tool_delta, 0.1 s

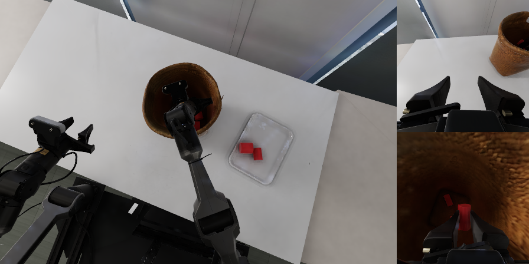R -25 683 237, 10 88 47, 94 -24 25, 23. L -359 598 143, 21 60 77, 94 10 -33, 62. Camera 843, 0 98 20, 100 0 0

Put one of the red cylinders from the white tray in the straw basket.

R497490519501498492489 L500500500500500500501
